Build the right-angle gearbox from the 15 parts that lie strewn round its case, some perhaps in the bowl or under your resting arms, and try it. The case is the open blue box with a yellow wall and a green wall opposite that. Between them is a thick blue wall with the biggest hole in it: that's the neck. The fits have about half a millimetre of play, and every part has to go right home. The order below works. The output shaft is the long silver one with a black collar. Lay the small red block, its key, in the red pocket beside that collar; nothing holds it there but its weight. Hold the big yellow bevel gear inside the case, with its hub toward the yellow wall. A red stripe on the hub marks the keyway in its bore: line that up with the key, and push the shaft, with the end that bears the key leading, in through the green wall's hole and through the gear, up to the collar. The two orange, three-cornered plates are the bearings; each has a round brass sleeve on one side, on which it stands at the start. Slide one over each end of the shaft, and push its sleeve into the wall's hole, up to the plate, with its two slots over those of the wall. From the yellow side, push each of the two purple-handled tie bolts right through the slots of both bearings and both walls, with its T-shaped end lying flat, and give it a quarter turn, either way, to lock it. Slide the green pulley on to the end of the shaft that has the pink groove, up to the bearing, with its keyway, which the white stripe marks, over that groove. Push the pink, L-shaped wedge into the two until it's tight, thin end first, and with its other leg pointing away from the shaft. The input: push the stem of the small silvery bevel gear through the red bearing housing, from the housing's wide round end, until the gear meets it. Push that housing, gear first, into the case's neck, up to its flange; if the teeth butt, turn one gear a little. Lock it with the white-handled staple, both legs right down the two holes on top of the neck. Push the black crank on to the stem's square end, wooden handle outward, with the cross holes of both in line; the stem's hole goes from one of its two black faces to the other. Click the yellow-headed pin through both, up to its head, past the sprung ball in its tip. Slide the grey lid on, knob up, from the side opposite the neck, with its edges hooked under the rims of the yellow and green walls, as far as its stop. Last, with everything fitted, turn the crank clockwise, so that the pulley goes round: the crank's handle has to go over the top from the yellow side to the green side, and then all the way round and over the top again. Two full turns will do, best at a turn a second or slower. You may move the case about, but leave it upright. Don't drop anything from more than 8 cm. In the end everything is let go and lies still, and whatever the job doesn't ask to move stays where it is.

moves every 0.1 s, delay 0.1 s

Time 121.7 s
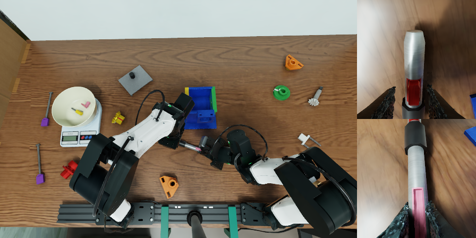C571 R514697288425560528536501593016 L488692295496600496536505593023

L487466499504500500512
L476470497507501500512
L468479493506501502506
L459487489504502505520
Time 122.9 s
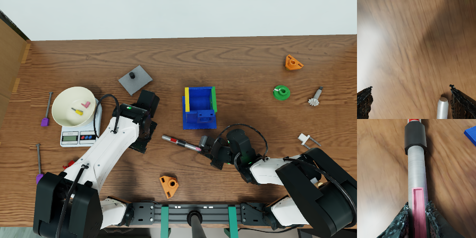C571 R514697288425561528536502593016 L460680295484598507538500593060

R502487501 L468492518503505508500
R502483502 L464490526504505509500
R501483504503500502490 L472490524503504507500
R505480506504499503490 L474490528503504507500
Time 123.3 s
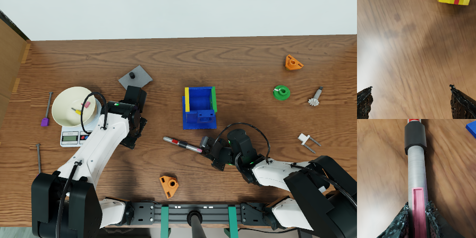C571 R516696287427564526537504593016 L451679300478597509540501592060

R509477506505498503490 L474490533504504506500
R512474506507497504490 L471489539504504507500
R505476505508496505490 L477490529503504506500
R512475504508494506490 L482491524503503505500
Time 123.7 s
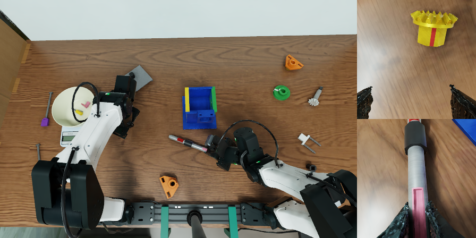C571 R521693288430565529540503592016 L442678310473595512543501590060

R523476500506493505490 L485491521502502504500
R523475501507493505490 L486491520502502503500
R521470504511491507490 L489492514502501503500
R524470504511490507490 L492493509502501502500
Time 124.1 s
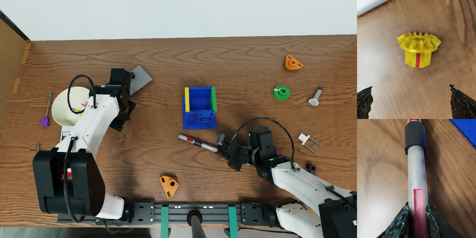C571 R531692286431567527541506591016 L440677315471595513544501590060

R521472504512491507490 L494493507502500502500
R522472506514490507490 L495493507502500502500
R526472505513491506490 L495494506503500502500
R523474507514491506490 L495494506
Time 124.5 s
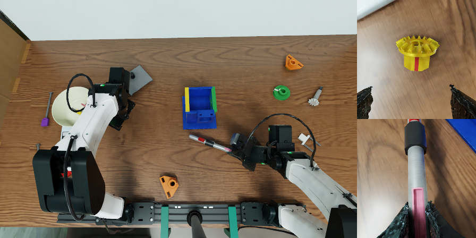C571 R542688285430567525541509591016 L439677315471595513545502589060

R524476510515491506490 L495494505
R528479510513492506490 L496494503
R526481511514494505490 L495494503
R528482515516494504490 L495494503
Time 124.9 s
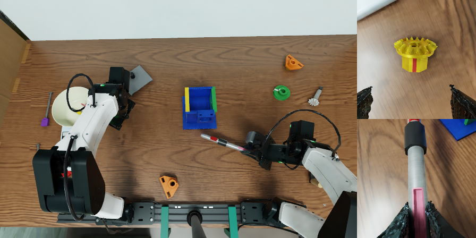C571 R553684286428565524539509592016 L439677316471595514545501589060

R531483515514495504490 L496494503
R528485515513496503490 L496494503
R527487523513496503490 L496494503
R526487529511496503490 L495494503
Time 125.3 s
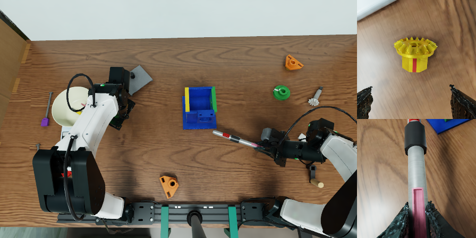C571 R565681289427563525536506593016 L439677316471595514545501589060

R521490527509497503490 L495494503
R518491531509498502490 L496495503
R516491535507498502490 L497495503
R514492532506498503490 L497495503
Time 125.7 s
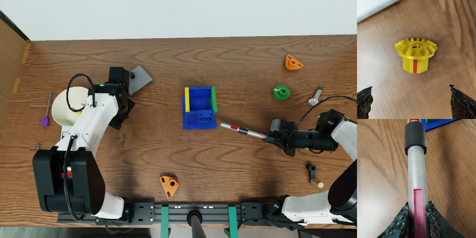C571 R571679297426563525533502594016 L439677316470594514545501589060

R506493534505496503490 L497495503
R499494537504493504490 L497495503
R497494529504494504490 L497495503
R494495527504494504490 L497495503
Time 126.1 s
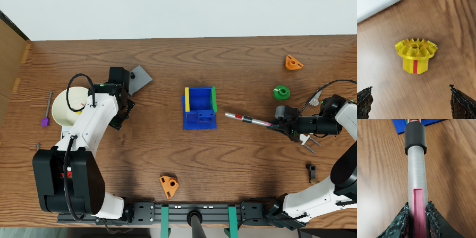C571 R576679308425563522529501596016 L438677316470594514545501589060

R493494526504494504490 L498495503
R492495529505493503490 L499495503
R493495520504495504490 L500496503
R492495517504496504490 L500496502
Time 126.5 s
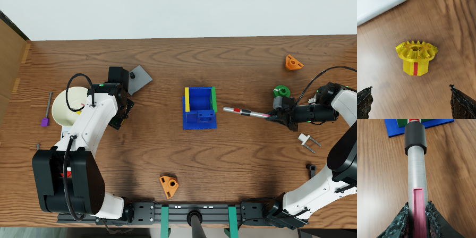C571 R575679316424562517522500597016 L438677316469594514545501589060

R491496515504497504490 L500497502
R489496516504497504490 L500497502
R490495512503498504490 L500497502
R489495509502499504490 L500497502
